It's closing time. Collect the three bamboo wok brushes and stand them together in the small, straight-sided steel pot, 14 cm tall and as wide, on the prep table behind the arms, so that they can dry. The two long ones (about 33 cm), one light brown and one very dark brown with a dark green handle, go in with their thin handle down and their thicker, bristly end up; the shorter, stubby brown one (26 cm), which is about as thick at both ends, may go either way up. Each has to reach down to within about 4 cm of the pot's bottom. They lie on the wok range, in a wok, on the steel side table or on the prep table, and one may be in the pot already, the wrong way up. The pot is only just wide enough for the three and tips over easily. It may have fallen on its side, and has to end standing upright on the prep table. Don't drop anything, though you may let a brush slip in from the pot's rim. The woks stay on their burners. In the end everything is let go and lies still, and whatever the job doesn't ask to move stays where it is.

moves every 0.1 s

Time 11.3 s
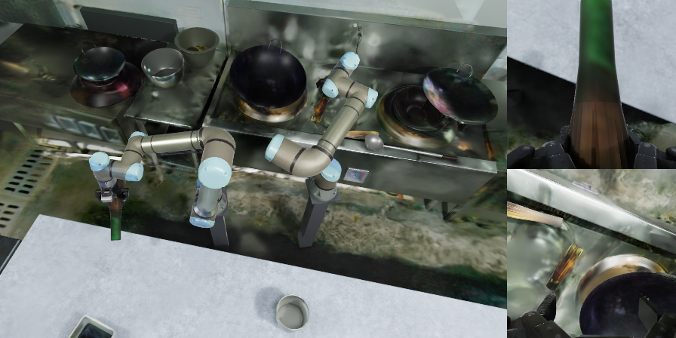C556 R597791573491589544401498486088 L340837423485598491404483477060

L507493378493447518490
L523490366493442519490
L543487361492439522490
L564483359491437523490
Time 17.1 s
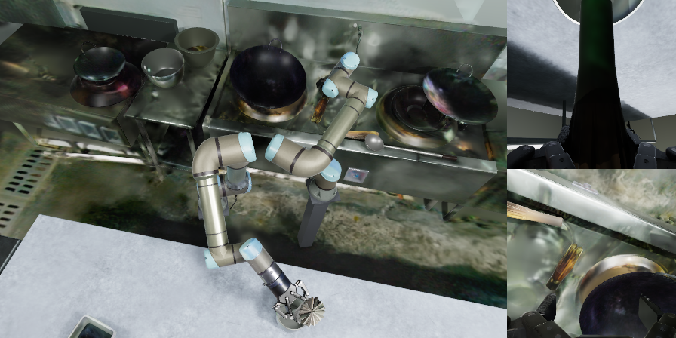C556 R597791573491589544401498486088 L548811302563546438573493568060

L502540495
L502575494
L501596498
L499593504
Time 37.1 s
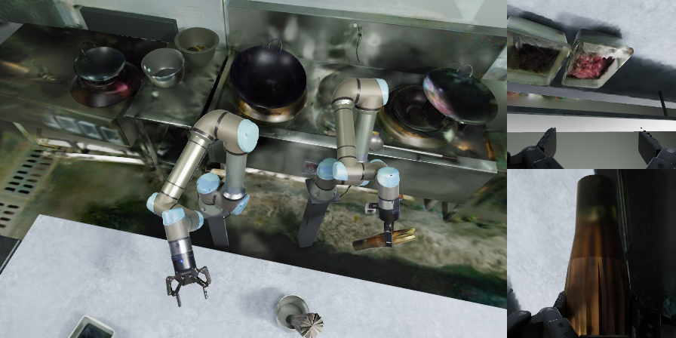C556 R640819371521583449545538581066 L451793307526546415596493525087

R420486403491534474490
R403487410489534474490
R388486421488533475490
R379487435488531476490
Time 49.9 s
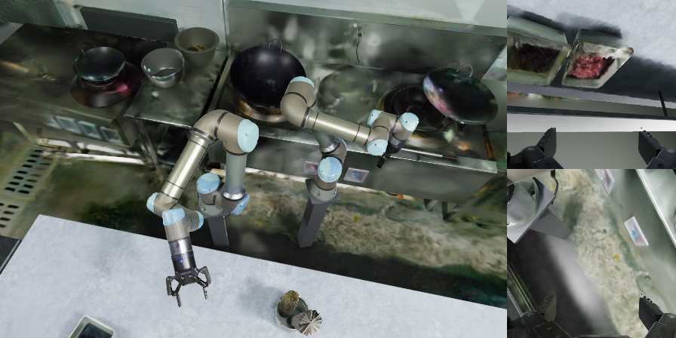C556 R667837489498600502565500576088 L451793307526546415596493525087

R536493549503488506500
R541498565503485508500
R541504581502484509500
R536513597501482510500
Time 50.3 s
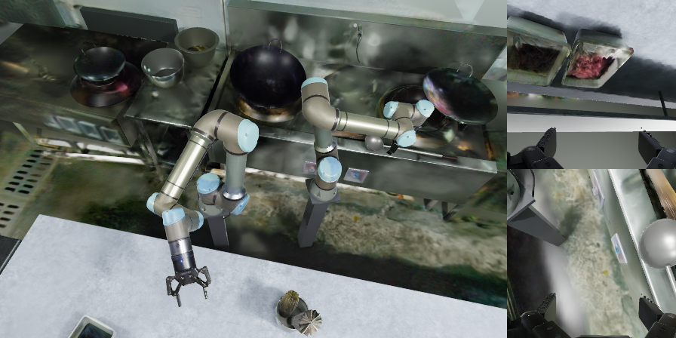C556 R682836513487599504550503587088 L451793307526546415596493525087

R526522610500482510500
R513532619499482510500
R498540621498483509500
R484545617496484509500
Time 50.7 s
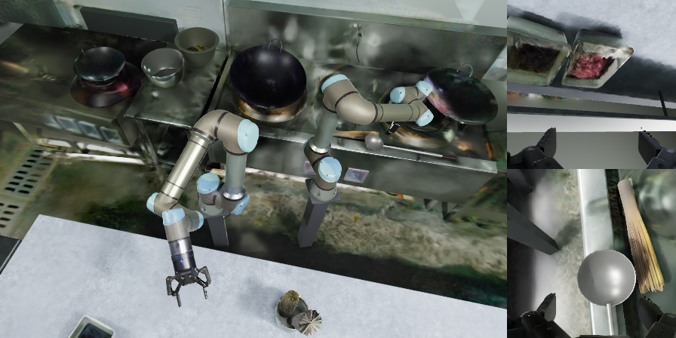C556 R687848556475597498529509595088 L451793307526546415596493525087

R473547606496486508500
R468544589496488506500
R469536566497491504500
R479523541498494502500
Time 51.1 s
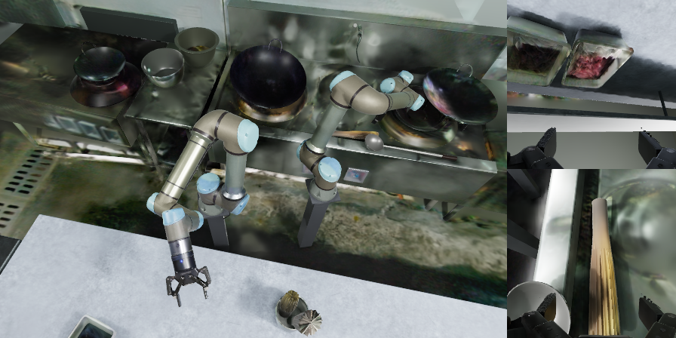C556 R678863586468594490514515598088 L451793307526546415596493525087

R490510518
R498503505
hold
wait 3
R495518499
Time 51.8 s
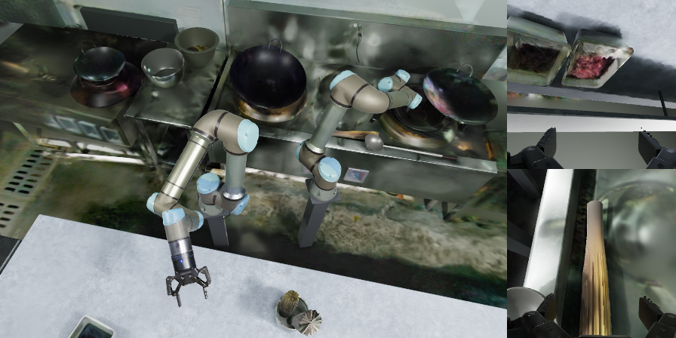C556 R676865589468594489513515598088 L451793307526546415596493525087

R484549495
R478562491
R484540493
R495512497
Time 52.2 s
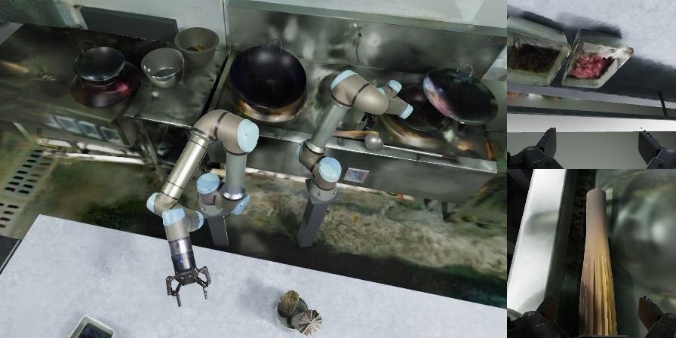C556 R671881587468594489513515598088 L451793307526546415596493525087

hold
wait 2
R495514500
R486538498
R482548497500500501500
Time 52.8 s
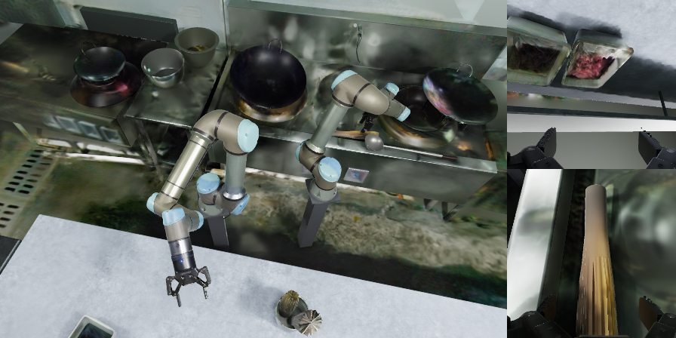C556 R668888587468594489513515598088 L451793307526546415596493525087

R487531498
R496509500
hold
hold
hold
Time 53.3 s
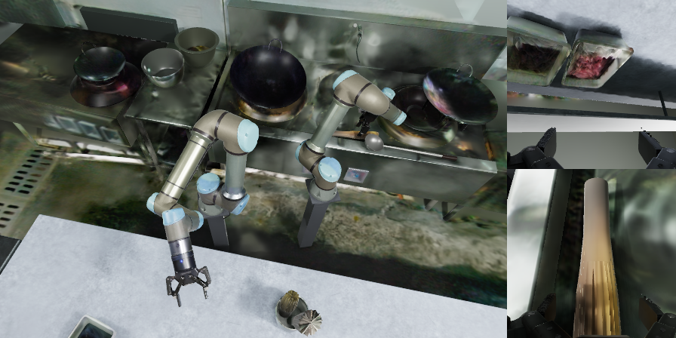C556 R666893587467594489512515598088 L451793307526546415596493525087

R498506499499499500485
R496512499499499500485
R495516498499499500486
R495516498
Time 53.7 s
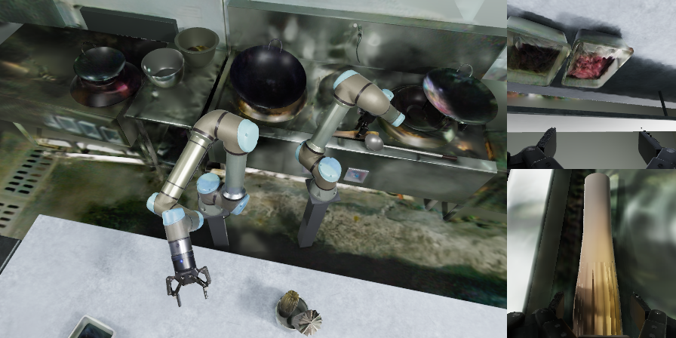C556 R665897586467594488512516598073 L451793307526546415596493525087

R495516498
R495515498
R496509499500500500460
R498503499500500500460
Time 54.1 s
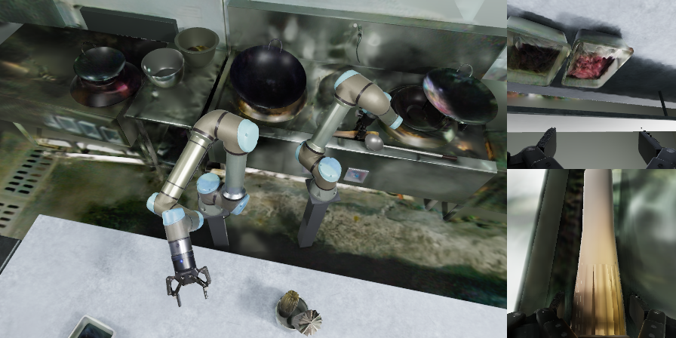C556 R664901586467594488512516598063 L451793307526546415596493525087

R499500500500500500460
R500500500500500500460
R500500499500500500460
R500500499500500500460
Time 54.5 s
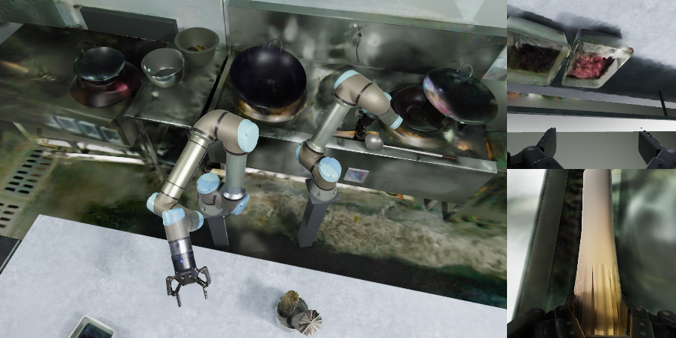C556 R664901586467594488512516598048 L451793307526546415596493525087

R500500499500500500460
R500500499
R500500499
R500500499
R500500500
R500491500
R500482499
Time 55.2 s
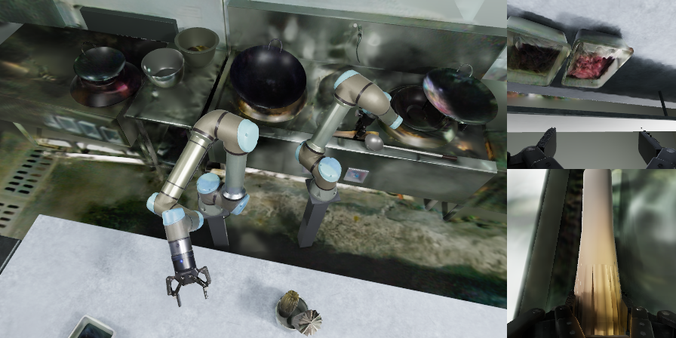C556 R663901586467594488511516598048 L451793307526546415596493525087

R500462500
R501448500
R501438501
R501438501
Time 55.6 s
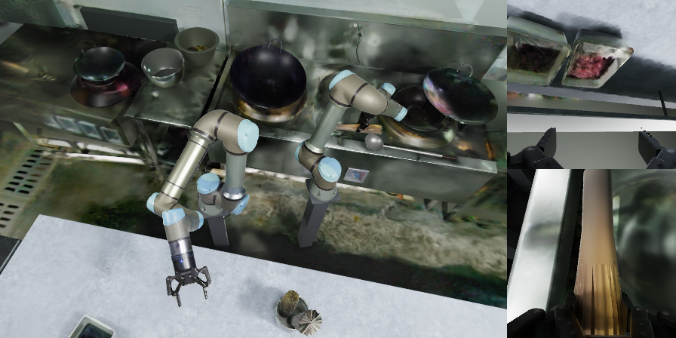C556 R663882586467594488511517598048 L451793307526546415596493525087

R501438501
R501438500
R500460500
R500483500
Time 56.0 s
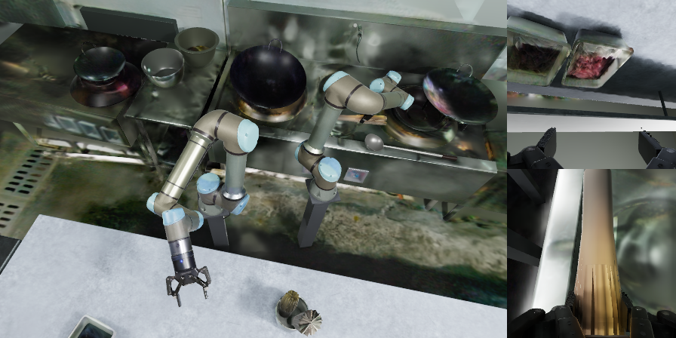C556 R663864586467594488511516598048 L451793307526546415596493525087

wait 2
R505498495500501499490
R519493482501504497490
R539487460501508493490
R556480436501511489490
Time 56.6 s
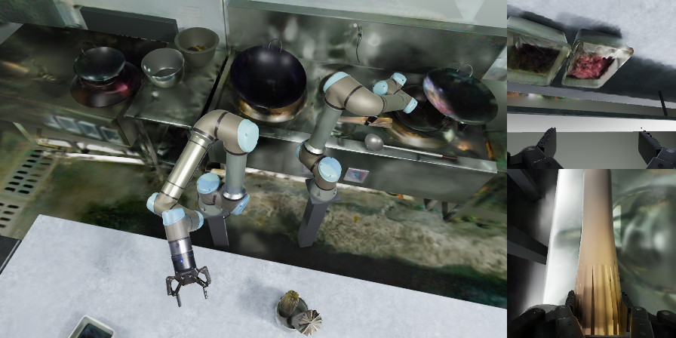C556 R672861577472595491518515597048 L451793307526546415596493525087

R564476414499515485490
R565472395498518483490
R558470378496521481490
R546470367494522481490
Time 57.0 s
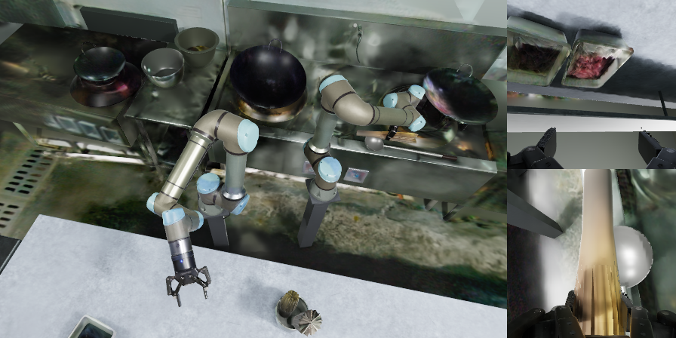C556 R693852537490599491543512590048 L451793307526546415596493525087

R530471361492523481490
R514474362490524482490
R497476369488524484490
R484479381487523486490
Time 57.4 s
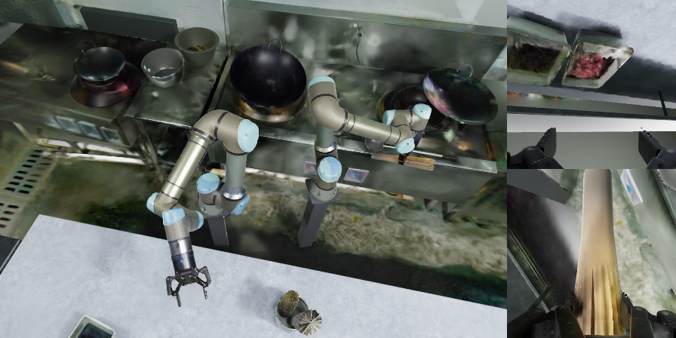C556 R695842489507597478570511571047 L451793307526546415596493525087

R475482398488521489490
R472487419489518491490
R474491441491514494490
R482494465494508497490
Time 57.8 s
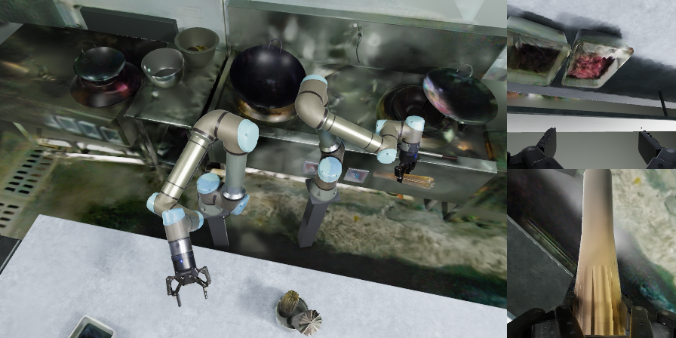C556 R685838461511592463584511553047 L451793307526546415596493525087

R492497484498503499490
R498499496
hold
hold
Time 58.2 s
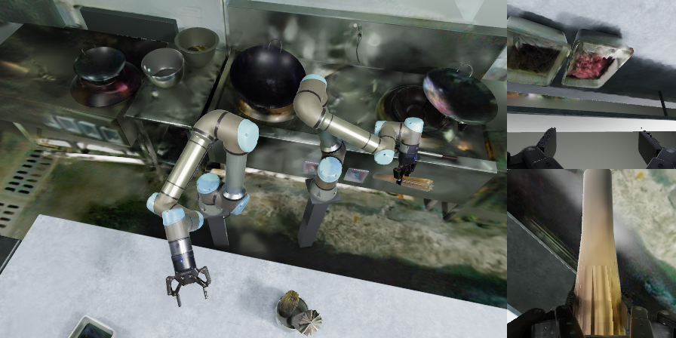C556 R684837459510592462585512552047 L451793307526546415596493525087

hold
R502498494499502499490
R507494477497505498490
R513488450493510497490
R515482421490516496490
R511477396486521495490
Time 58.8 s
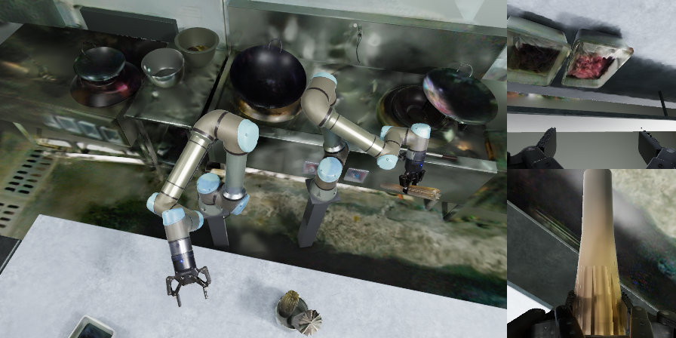C556 R687833439508588453592512538047 L451793307526546415596493525087

R500473374484526494490
R483470358481529495490
R460467346480533497490
R467479400487521499490
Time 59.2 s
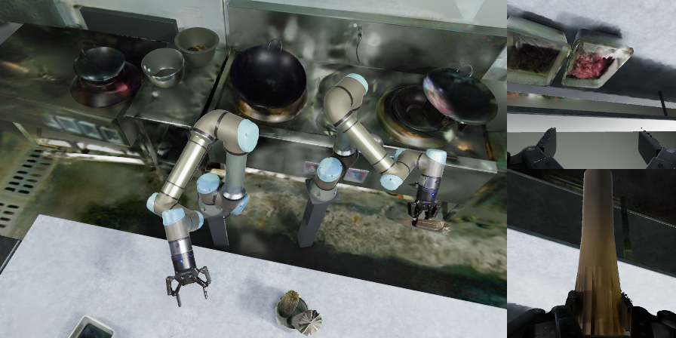C556 R679822389491574434599512500047 L451793307526546415596493525087

R449479400486523500490
R425477392484528501490
R431480404486525501490
R418482416487525502490
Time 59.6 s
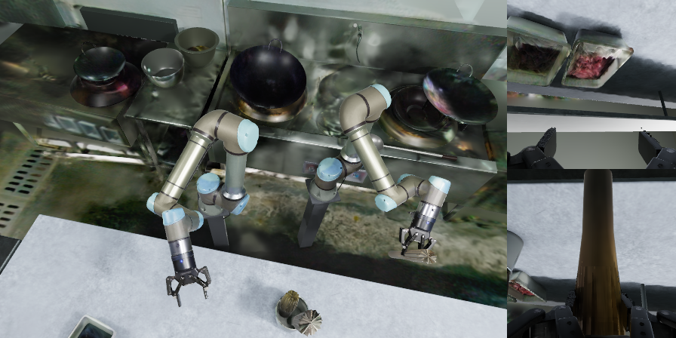C556 R655815356469562428594511469047 L451793307526546415596493525087

R397482419485528504490
R406484429487526504490
R403487447489524504490
R390488455489526504490
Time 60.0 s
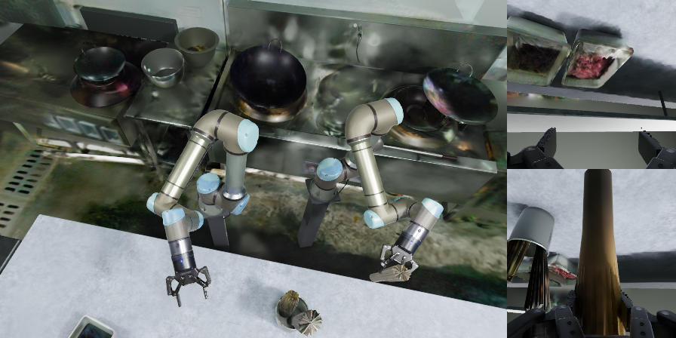C556 R620810333444549433579508439047 L451793307526546415596493525087

R401490461490523504490
R410493477491521505490
R409494486492521505490
R386494487490526506490
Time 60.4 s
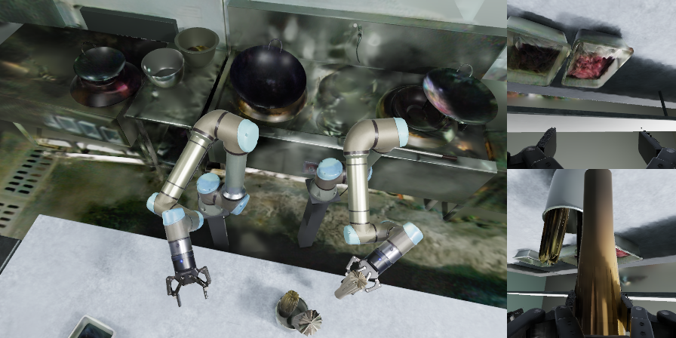C556 R582806325423537448557503418047 L451793307526546415596493525087

R415497496493519504490
R448499500496511503490
R477500501499505501490
R494500500
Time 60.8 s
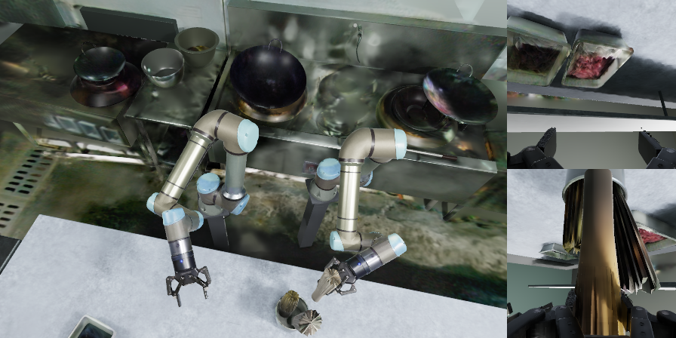C556 R564806325415532458545501411047 L451793307526546415596493525087

hold
hold
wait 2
R487504490500500501490
R463512472499499503490
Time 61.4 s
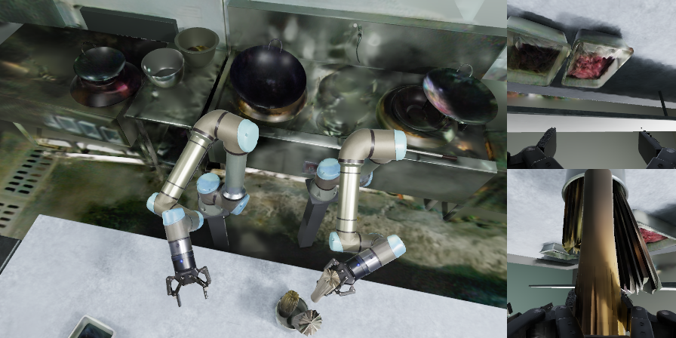C556 R561807323415531458545501411047 L451793307526546415596493525087

R452515466499499504490
R468510478499499503490
R490503494
hold
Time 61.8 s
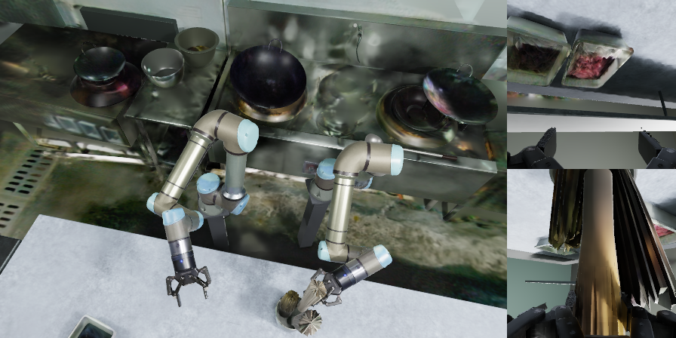C556 R551810316414528457545502411047 L451793307526546415596493525087

hold
hold
R500506500
R500512500
R500517501
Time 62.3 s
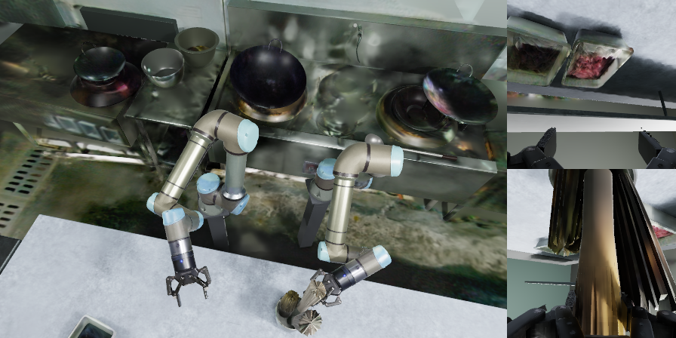C556 R551812317414528457546502411047 L451793307526546415596493525087

R500518501
R500517501
R500517501
R500512501
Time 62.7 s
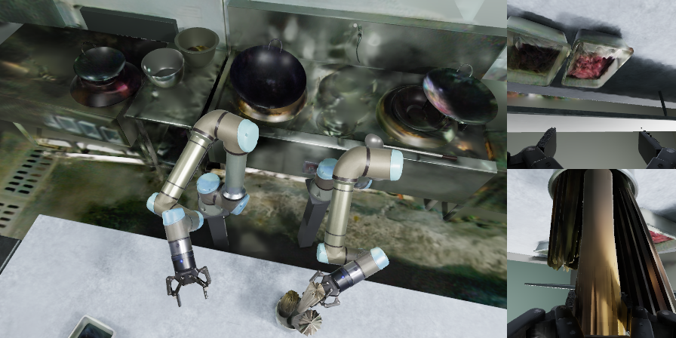C556 R551818317414528457546502411047 L451793307526546415596493525087

R499513501
R499514500
R499518501
R500517501
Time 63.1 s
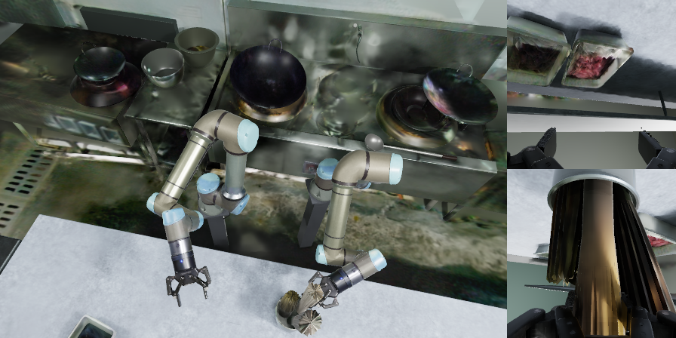C556 R550823317414528457546502411047 L451793307526546415596493525087

R500517501
R500517501
R500513500
R500513501
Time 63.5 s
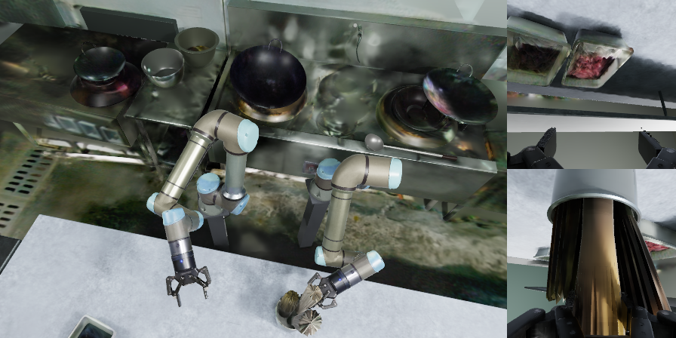C556 R550829318414528457546502411047 L451793307526546415596493525087

R499513500
R499517501
R499517501
R500516501
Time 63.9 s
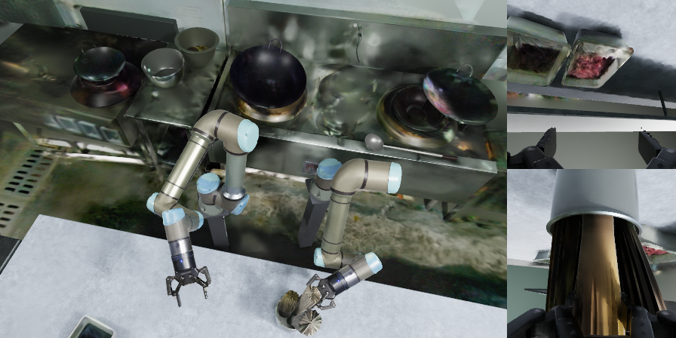C556 R550834318414528457546502411047 L451793307526546415596493525087

R500514501
R500513501
R500512501
R500511500
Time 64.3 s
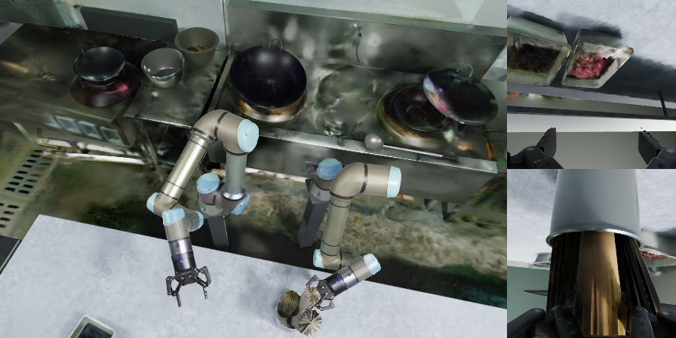C556 R550838318414528457546502411047 L451793307526546415596493525087

R500510500
R499509501
R499508501
R500507501501500500490
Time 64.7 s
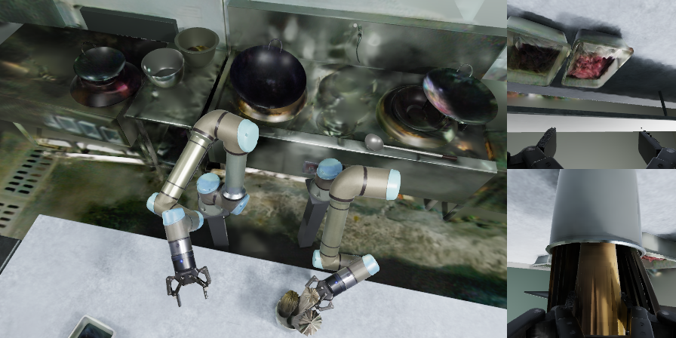C556 R550841318414528457546502411047 L451793307526546415596493525087

R500507500
R500506500
R500506500
R500505500
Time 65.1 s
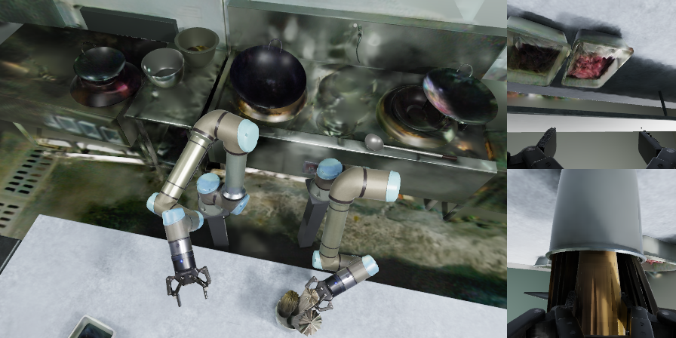C556 R550843318414528457546502411047 L451793307526546415596493525087

R500505500
R500504500
R500503500
R500503500
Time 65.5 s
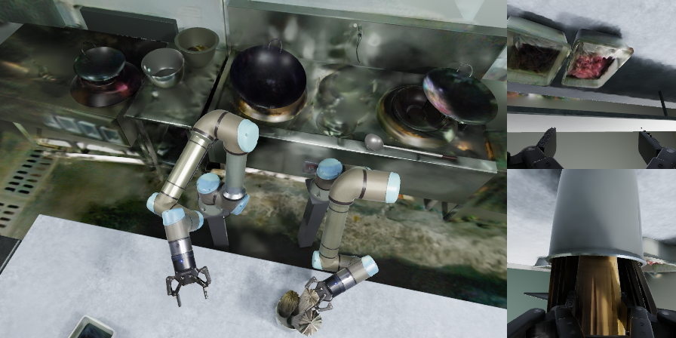C556 R550845318414528457546502411047 L451793307526546415596493525087

R500504501
R500504501
R500503500
R500503500
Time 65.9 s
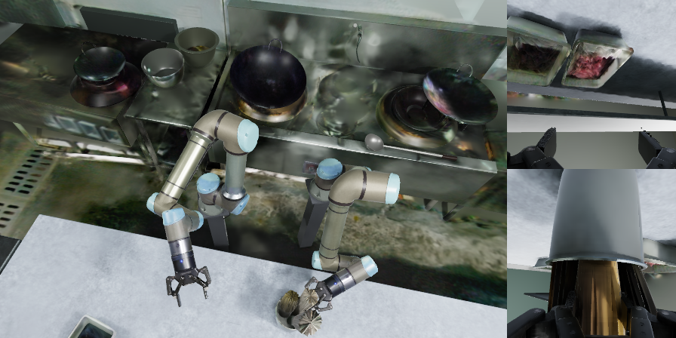C556 R550846319414528457546502411047 L451793307526546415596493525087

R500503500
R500503500
R500504500
R500503500
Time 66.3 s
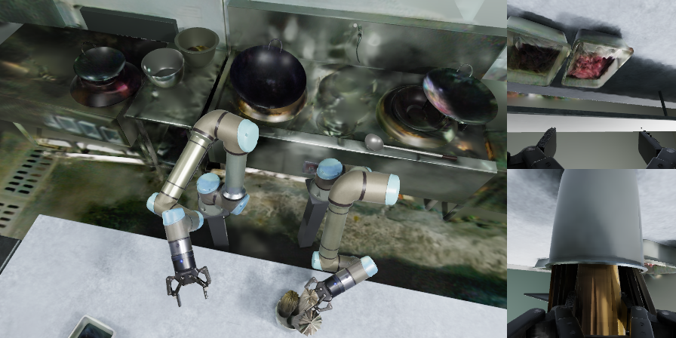C556 R550847319414528457546502411047 L451793307526546415596493525087

R500503500
hold
hold
hold
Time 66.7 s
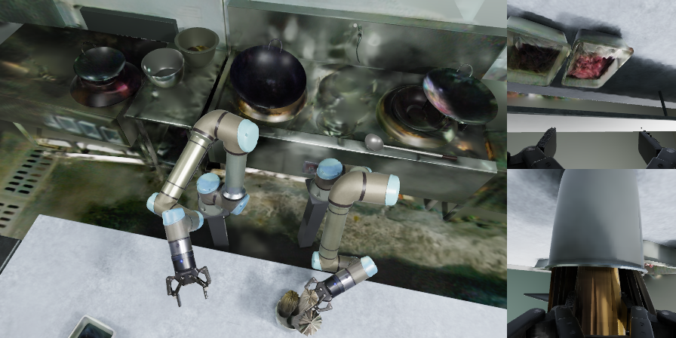C556 R550847319414528457546502411047 L451793307526546415596493525087

hold
R500500500500500500518
R500499500500500500518
R500499500500500500518
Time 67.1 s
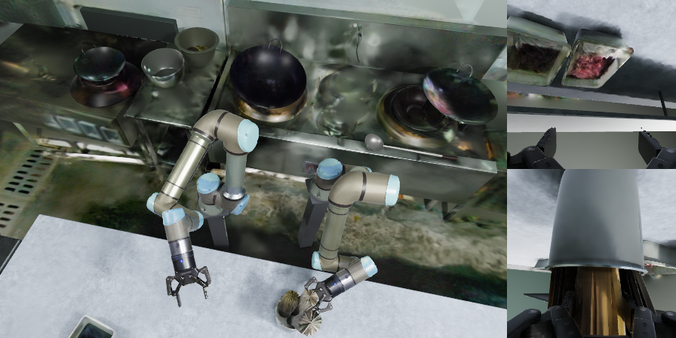C556 R550847319414528457546502411059 L451793307526546415596493525087

R500499500500500500512
hold
hold
hold
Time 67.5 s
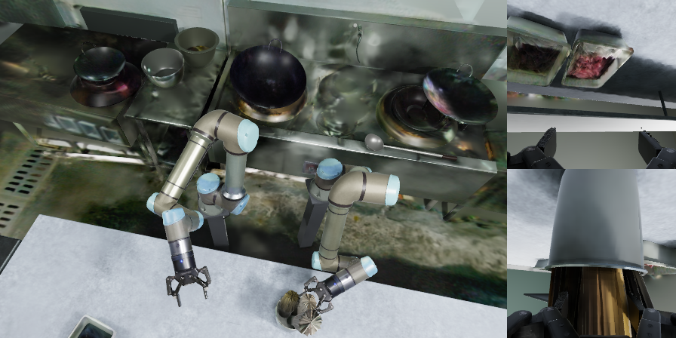C556 R550847319414528457546502411065 L451793307526546415596493525087

hold
R515492506
R546474521
R573458538
R567460539
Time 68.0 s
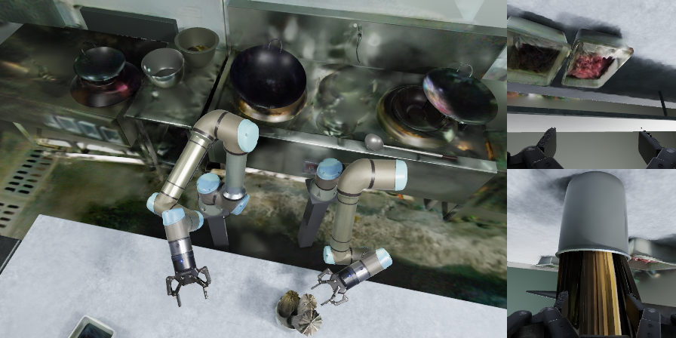C556 R567838327414528457545503411065 L451793307526546415596493525087

R535479522
R510495506
hold
hold
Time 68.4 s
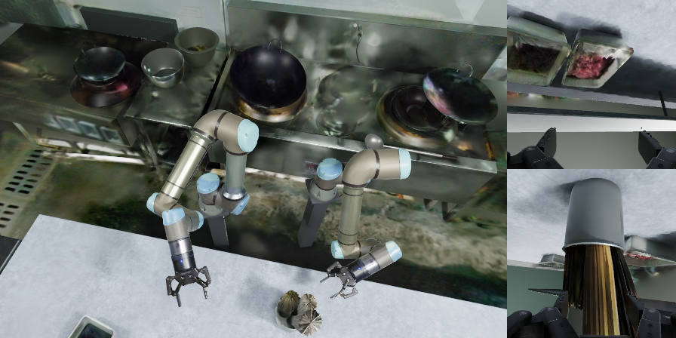C556 R572834330414528457545502411065 L451793307526546415596493525087

hold
hold
hold
hold
